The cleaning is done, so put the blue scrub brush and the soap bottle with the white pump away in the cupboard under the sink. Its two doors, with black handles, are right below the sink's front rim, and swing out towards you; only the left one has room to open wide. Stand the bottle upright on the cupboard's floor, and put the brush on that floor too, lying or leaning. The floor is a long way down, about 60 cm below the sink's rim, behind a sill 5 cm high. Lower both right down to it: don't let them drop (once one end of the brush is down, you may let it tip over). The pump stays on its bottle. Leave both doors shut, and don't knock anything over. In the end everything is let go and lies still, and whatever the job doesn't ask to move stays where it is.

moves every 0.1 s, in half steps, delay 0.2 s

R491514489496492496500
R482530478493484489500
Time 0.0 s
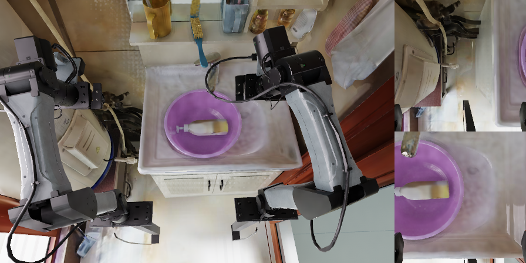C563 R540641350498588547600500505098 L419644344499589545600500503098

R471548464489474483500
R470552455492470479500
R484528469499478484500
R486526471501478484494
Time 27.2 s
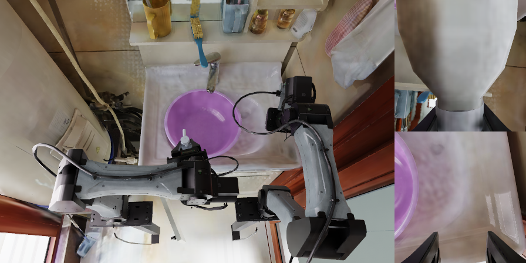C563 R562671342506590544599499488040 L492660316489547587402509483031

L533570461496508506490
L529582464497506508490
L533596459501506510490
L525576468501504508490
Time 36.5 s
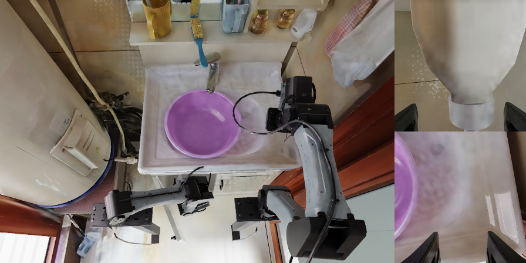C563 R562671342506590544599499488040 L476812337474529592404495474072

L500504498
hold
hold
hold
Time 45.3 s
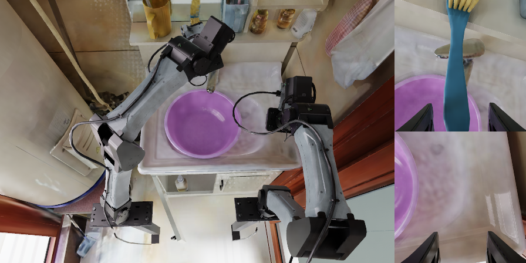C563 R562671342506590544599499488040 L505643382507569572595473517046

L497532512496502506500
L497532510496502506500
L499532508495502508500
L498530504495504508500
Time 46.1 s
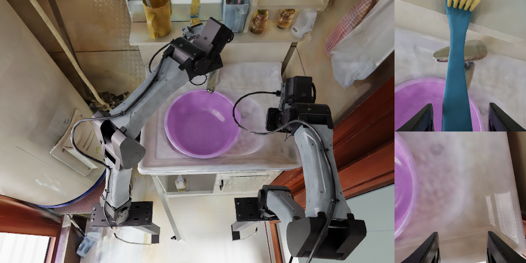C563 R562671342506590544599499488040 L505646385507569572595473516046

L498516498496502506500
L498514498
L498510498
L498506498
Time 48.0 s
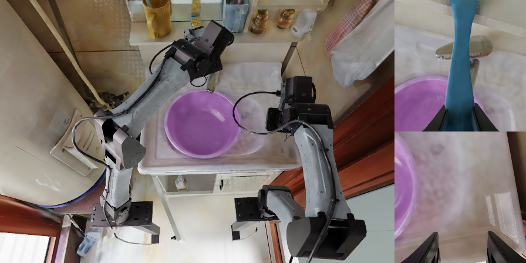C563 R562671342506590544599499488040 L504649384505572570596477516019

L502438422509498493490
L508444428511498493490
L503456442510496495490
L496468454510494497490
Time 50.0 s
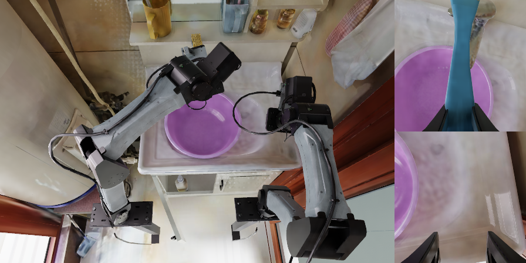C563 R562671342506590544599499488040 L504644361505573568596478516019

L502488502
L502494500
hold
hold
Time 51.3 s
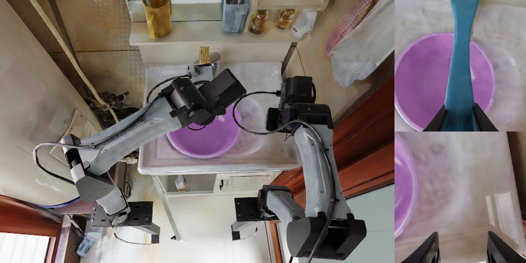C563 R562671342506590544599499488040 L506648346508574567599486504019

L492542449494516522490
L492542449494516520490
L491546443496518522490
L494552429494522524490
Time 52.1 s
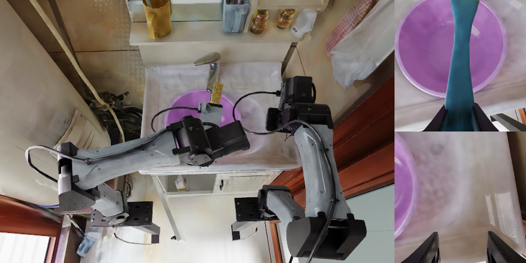C563 R562671342506590544599499488040 L506661323508579561598505481019

L490540449497514518490
L490542449497514518490
L489546443497516518490
L488552429494522522490
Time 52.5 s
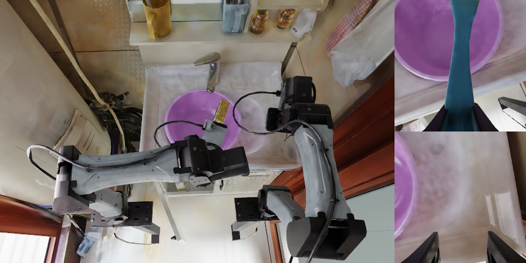C563 R562671342506590544599499488040 L506666313509580559595511470019

L488540449497514518490
L486542449495514518490
L485550441494516520490
L482560428494522524490
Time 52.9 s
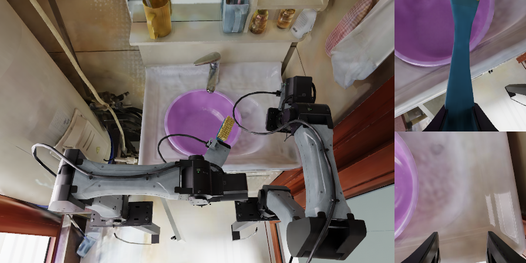C563 R562671342506590544599499488040 L506671303510582557589518458019

L484548447494514520490
L482552450494514522490
L478560446496516524490
L477572436496522530490
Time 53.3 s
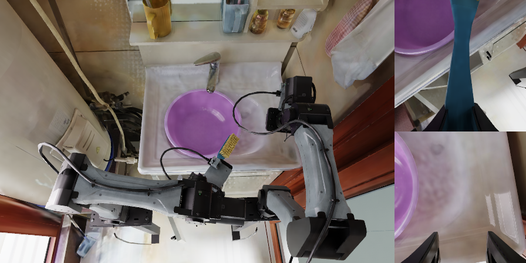C563 R562671342506590544599499488040 L505676293511583555582523448019

L475580438495522532490
L475588442495522534490
L474584450495520534490
L473588458495522536490
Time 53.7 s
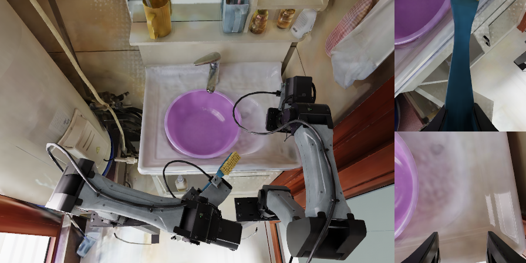C563 R562671342506590544599499488040 L502685283510584553571531437019

L471594464497522538490
L468590469497522540490
L468594479499522542490
L467598489499520542490
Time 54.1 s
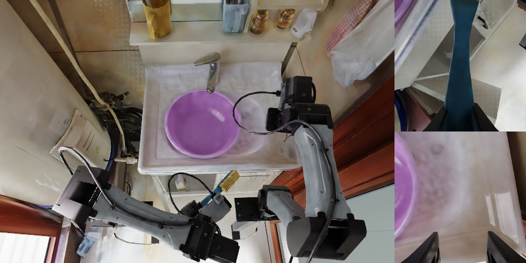C563 R562671342506590544599499488040 L500696276505586551559538429019

L464600495501520542490
L459600505503518542490
L461600513503518542490
L458600523503516542490
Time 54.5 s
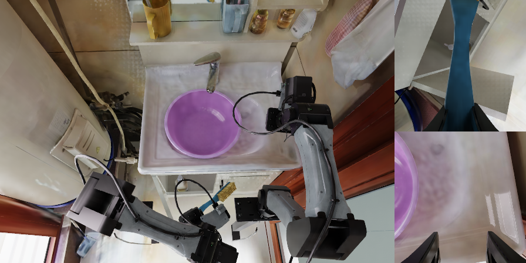C563 R562671342506590544599499488040 L498709275498586551546546424019

L462574519501512536490
L460570529503510536490
L463576537503508534490
L456588545505508539490
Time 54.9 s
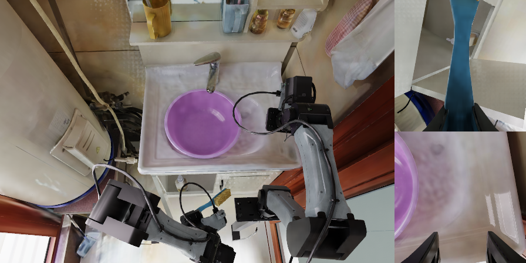C563 R562671342506590544599499488040 L496720276492585552534552421019

L450588552507510541490
L451584556507510539490
L453576556507510537490
L451576558507512537490
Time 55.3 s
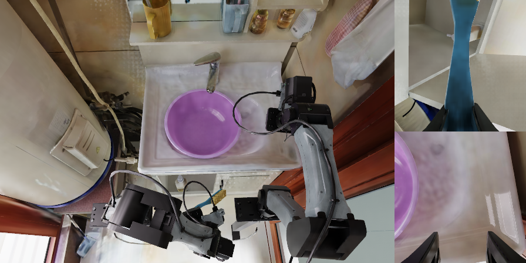C563 R562671342506590544599499488040 L493732281485583554525556421019

L451578558507514537490
L449574556507514537490
L449574558507514537490
L451576558505516537490
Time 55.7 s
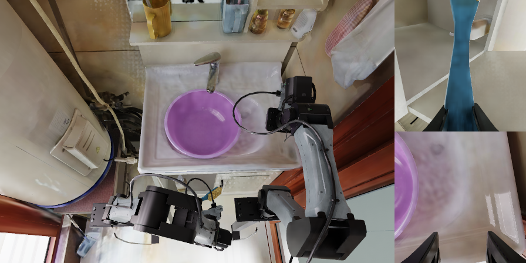C563 R562671342506590544599499488040 L490745289479579557513560421019

L451572556505514535490
L453572556505516535490
L461574555505518533490
L468570552504516530490
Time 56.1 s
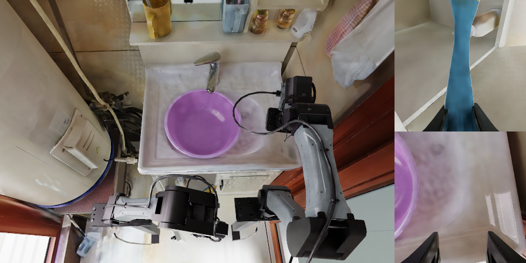C563 R562671342506590544599499488040 L487756297475576560501562422019

L472570552504518530490
L476574552504518528490
L476572550506518529490
L474572550506518531490
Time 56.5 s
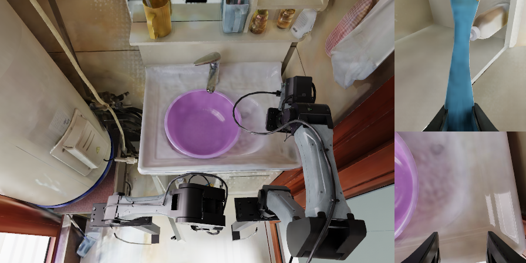C563 R562671342506590544599499488040 L487768304474573564490564423019

L478574550506520529490
L478570548506518527490
L478572548506518527490
L484574549506520527490
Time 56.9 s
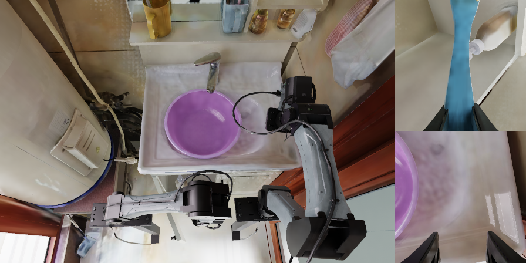C563 R562671342506590544599499488040 L488779311475569568478565427019

L482570545506518525490
L480572545506520527490
L484576543506522527490
L483572539506520527490
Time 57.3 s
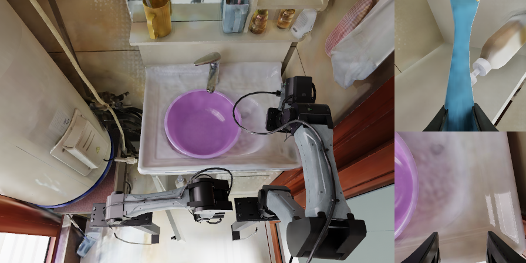C563 R562671342506590544599499488040 L492790318480565573470567432019

L483572537506520527490
L489576537506522525490
L484566529504520524490
L482568527502522526490
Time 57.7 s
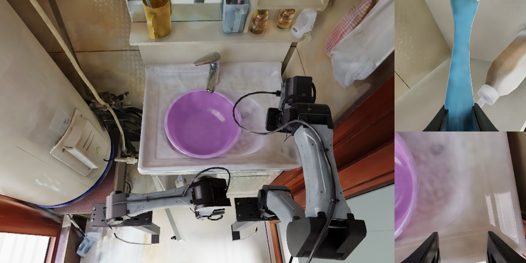C563 R562671342506590544599499488040 L497800324487561578461569439019

L490576527502524524490
L494582528500528524490
L488580523498528526490
L483574517494528526490
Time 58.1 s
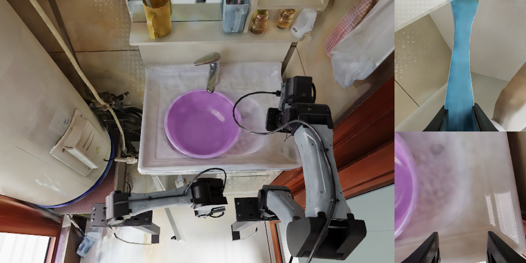C563 R562671342506590544599499488040 L504809329496558581454571447019

L483570513490528523490
L476556504488520521490
L476556502486520519490
L480556500487520513490
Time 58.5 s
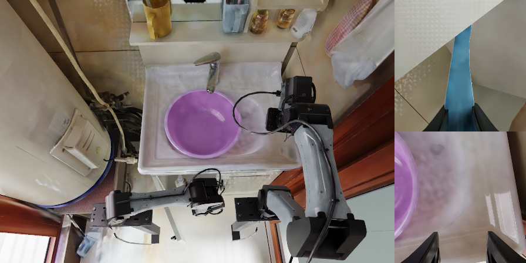C563 R562671342506590544599499488040 L506816332503558582444568454019

L478554500487516511490
L474554496487516513490
L474550496487516511490
L476548496487516509490
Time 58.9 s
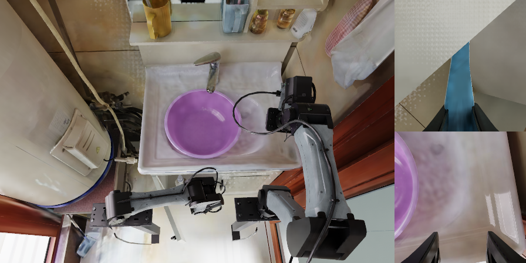C563 R562671342506590544599499488040 L509819333508559580439567457019

L474546496487514509490
L474548494487514507490
L476548494485514507490
L472546494487512507490
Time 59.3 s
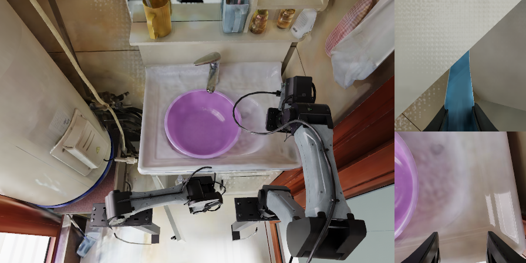C563 R562671342506590544599499488040 L510821334514561578436566460019

L471540492489508507490
L471536490489506507490
L469534489489504507490
L469534491492502505490
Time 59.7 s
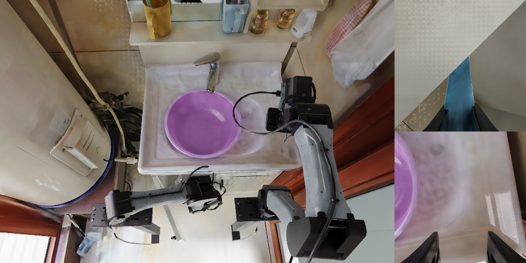C563 R562671342506590544599499488040 L511823334516562577434565462019

L469532491492502505490
L469528491492502505490
L473526490491502507490
L473524490493502507490
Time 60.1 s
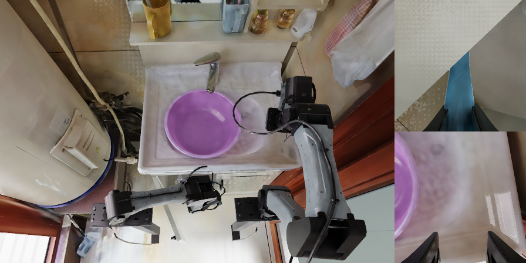C563 R562671342506590544599499488040 L511824335517563576435565461019

L477520490495502508490
L479518490495504508490
L479518488495504508490
L481516488495504508490
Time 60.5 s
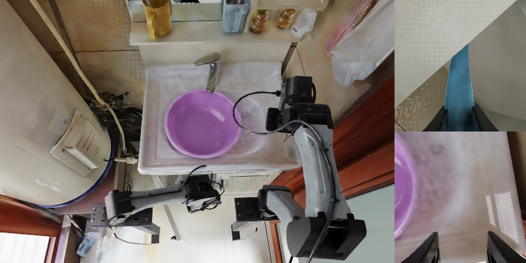C563 R562671342506590544599499488040 L510824335517563576436565460019

L481516488495504508490
L483516489497504508490
L483514489497504508490
L483514489497504508490
L483514489497504508490
L483514489498504506490
L483514489498504506490
L483514489498504506490
L485514489498502506490
L487514489498502504490
L485514491
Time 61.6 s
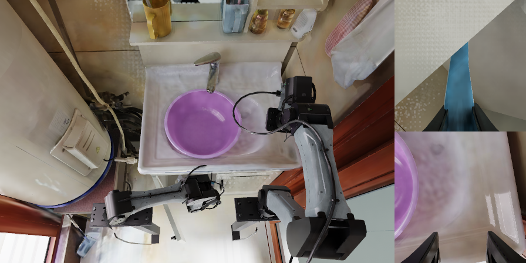C563 R562671342506590544599499488040 L510824335517563576435565460019

L481514490496500506490
L481514490496500506531
L485514493498500504531
L490504497500498498523
L511482515509490487500
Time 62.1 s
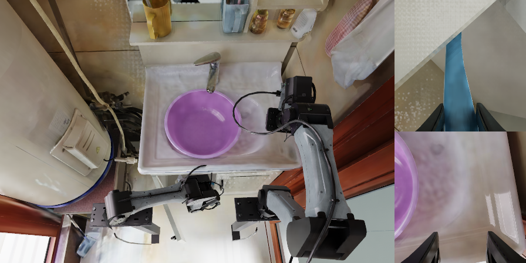C563 R562671342506590544599499488040 L507827333515567572430559460037

L524470524511488483500
L522472522511488487500
L518476520509490491500
L519480518509492493500
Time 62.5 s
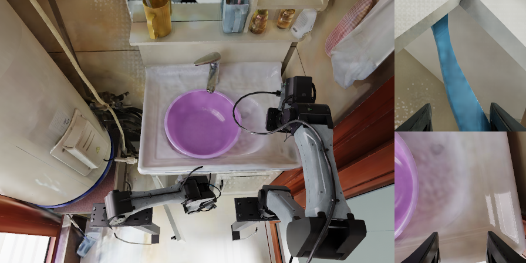C563 R562671342506590544599499488040 L505829331515569571429558460049

L521482516507494493500
L523484512505498492500
L519488508
L518490505
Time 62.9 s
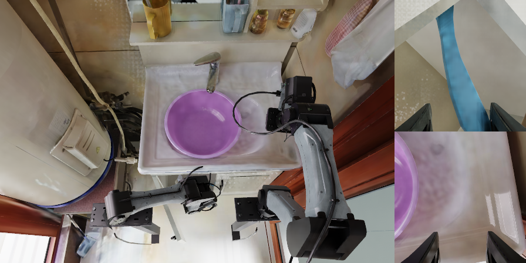C563 R562671342506590544599499488040 L505828333514566574432560459049

L516492505
L516492503
L516492503
L516492503
L514492505
L514492503
L514492503
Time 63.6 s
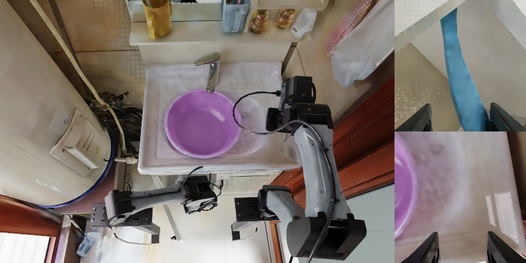C563 R562671342506590544599499488040 L505828333514566574432561459049

L514492503
L514492503
L514492503
L514492503
L514492503
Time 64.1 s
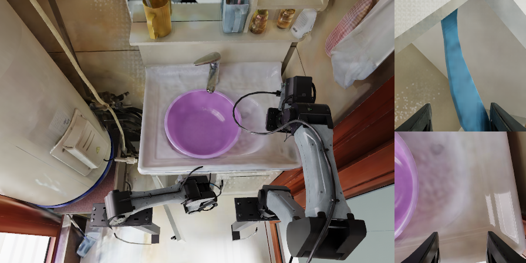C563 R562671342506590544599499488040 L505828333515566574432561459049

L514492503
L514492503
L512492505
L512492505
L512492503
L512492503
L510494505
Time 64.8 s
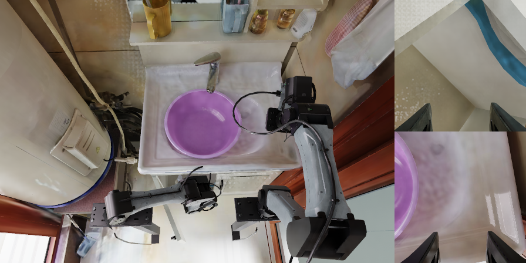C563 R562671342506590544599499488040 L505828333515566574432561459049

L506496502
hold
hold
hold
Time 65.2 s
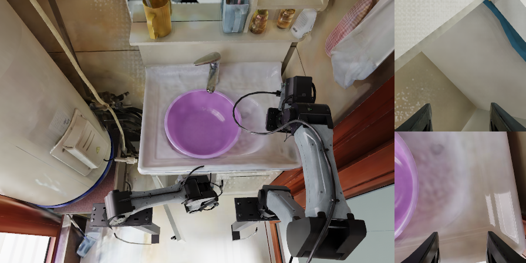C563 R562671342506590544599499488040 L507827333516565574433562460049

hold
L494484479499502508494
L487466459499506516494
L491446441496512524488
L495436437496514528491
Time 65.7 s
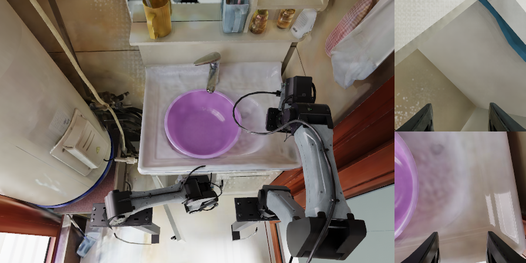C563 R562671342506590544599499488040 L506826332514567573430559460045

L494422431492518529486
L492414425490520529489
L489408415490520527485
L488408407490520523490
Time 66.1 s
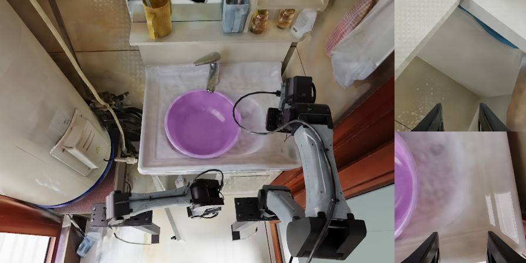C563 R562671342506590544599499488040 L505812319508573567415540467026

L488404405490520519488
L487402409491520517492
L491396417488518519488
L493394419486518521492
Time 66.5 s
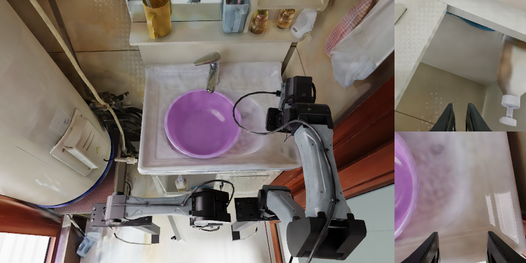C563 R562671342506590544599499488040 L503795304505578563405524479008

L494392421484518523500
L492392421482520523500
L485396418486520523500
L477400416488520523500
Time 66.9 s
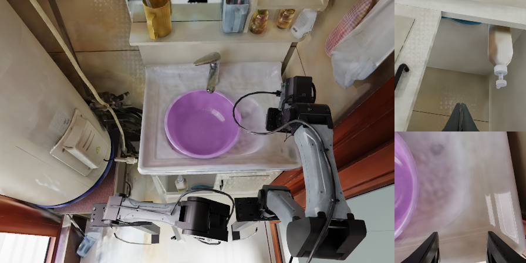C563 R562671342506590544599499488040 L502774291500582558401507490000

L467408411494520520500
L461412409497520514500
L443422413495524510500
L426426422493524507500
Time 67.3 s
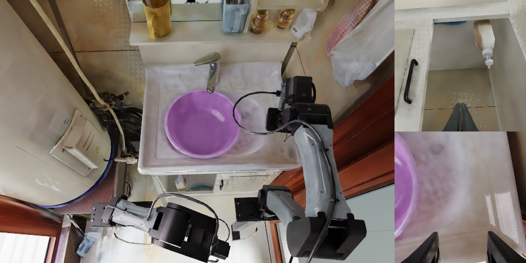C563 R562671342506590544599499488040 L498758279496583556400494502000

L412446447489522507500
L411466465485518509500
L409478479485516511500
L433490487487510509500
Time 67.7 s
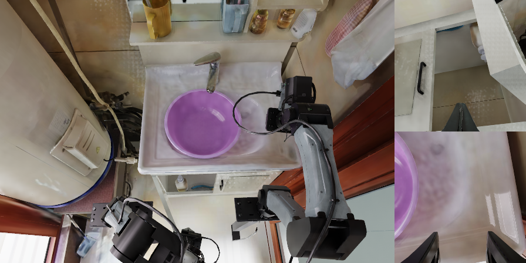C563 R562671342506590544599499488040 L488745266502585553402491519000

L432502493487514509500
L422512500487516509500
L403514506487522513500
L425512504491516511500
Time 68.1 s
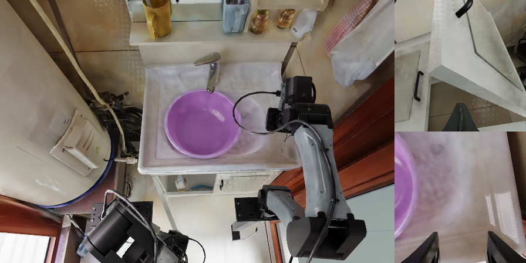C563 R562671342506590544599499488040 L476742265505589546405490529000

L441532511496516506500
L448554518498516500500
L435568537504518500500
L438548545511512507500
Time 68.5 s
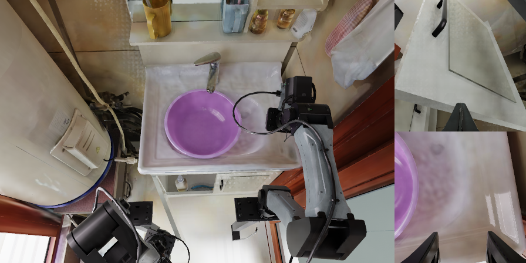C563 R562671342506590544599499488040 L468746263512592537409496540000

L467546541508510505500
L500554530498510498500
L525542542506502500500
L535518567519494508500
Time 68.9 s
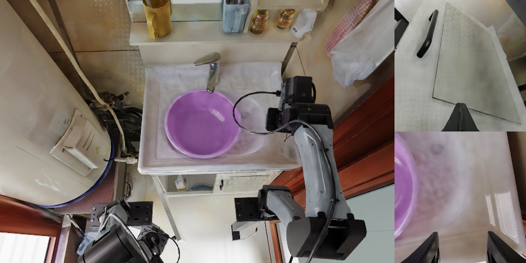C563 R562671342506590544599499488040 L466756263519593531411503546000

L542504554518494505500
L555504545516494501500
L558504551518492503500
L554504547516492501500
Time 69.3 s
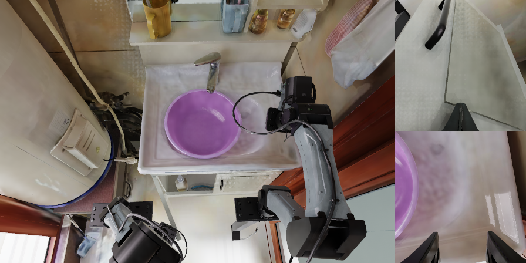C563 R562671342506590544599499488040 L472758271515592536408499540000

L554504553518492501500
L551504562518490503500
L541506560518490503500
L541506566518490503500
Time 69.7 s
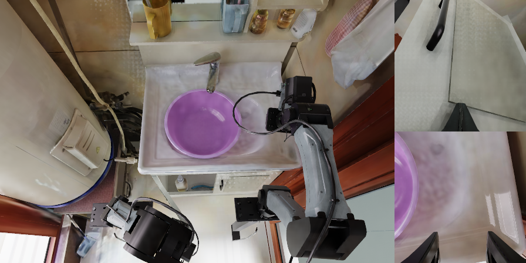C563 R562671342506590544599499488040 L483758277513590541405500531000

L538508571518490505500
L531508567518490505500
L528508573517488507500
L526508578517486507500
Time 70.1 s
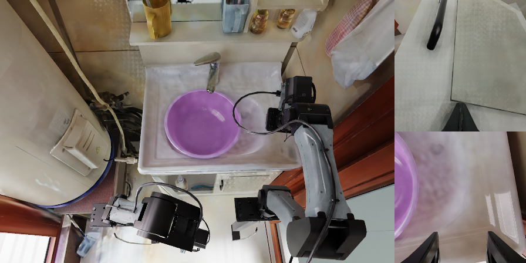C563 R562671342506590544599499488040 L491757284512589545403501524000

L520510574515488507500
L518508580517488507500
L513510583517486509500
L508510577515486509500
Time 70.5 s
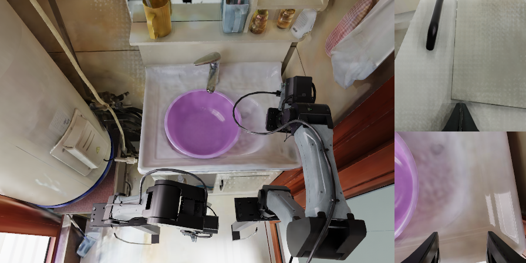C563 R562671342506590544599499488040 L498757295508586550401500515000

L504510579517486509500
L498512576515488509500
L496512576515488509500
L490512553511492509500
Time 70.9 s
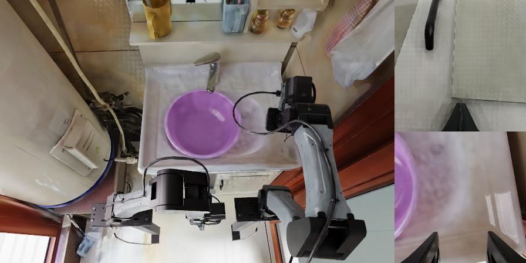C563 R562671342506590544599499488040 L501757304504584554400500507000

L488512545511494509500
L489514541509494509500
L488514543509492509500
L489514541509492509500
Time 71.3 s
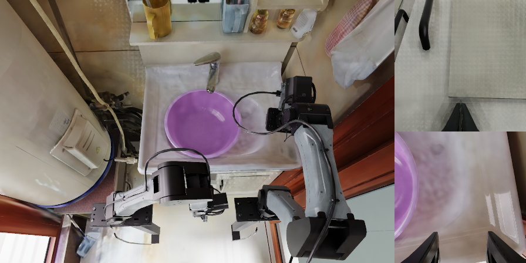C563 R562671342506590544599499488040 L502757312500582557400499502000

L487514535507494509500
L483516531507496509500
L482516529505496508500
L484516529505498508500
